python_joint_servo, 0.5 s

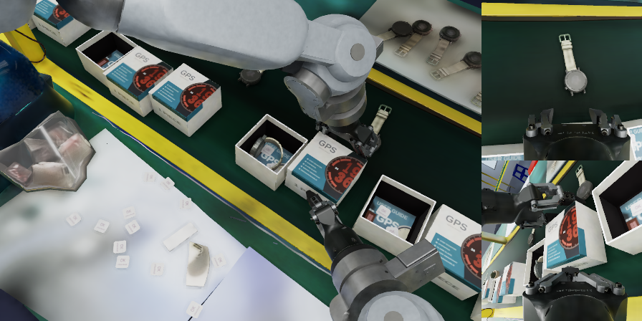R joints -31 45 -44 90 118 -6 6, 530 -35 36, 56 65 -51, -3 -60 -80, 0. L joints -10 -83 82 -49 -144 30 -36, 659 -42 22, 32 -17 -93, -9 -99 14, 62. Camera 216 -123 646, 41 31 -86, 60 -80 0
right.servo_j([-0.536, 0.792, -0.774, 1.568, 2.055, -0.100, 0.112])
right.gripper.move(0.000)
left.servo_j([-0.171, -1.445, 1.425, -0.850, -2.510, 0.516, -0.636])
left.gripper.move(0.062)

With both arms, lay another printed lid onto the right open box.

right.servo_j([-0.516, 0.765, -0.753, 1.627, 2.072, -0.086, 0.161])
left.servo_j([-0.199, -1.430, 1.411, -0.893, -2.550, 0.536, -0.676])
